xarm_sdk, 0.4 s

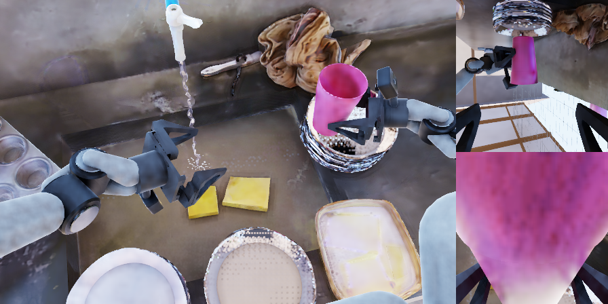R 435 -252 249, 39 90 -20, 91 -40 -1, 69. L 361 27 322, 31 -88 -35, 94 33 -1, 89. Camera 22 70 906, 49 -12 -86, -24 -97 0
right.set_servo_cartesian([434.8, -251.9, 248.7, -177.6, -78.3, 63.8])
right.set_gripper_position(648)
left.set_servo_cartesian([360.7, 26.7, 322.2, -179.1, 69.6, 110.3])
left.set_gripper_position(838)

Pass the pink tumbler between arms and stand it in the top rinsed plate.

right.set_servo_cartesian([442.3, -273.9, 250.2, -179.3, -78.4, 61.7])
right.set_gripper_position(575)
left.set_servo_cartesian([361.4, 26.1, 323.4, -179.2, 69.5, 110.2])
left.set_gripper_position(850)
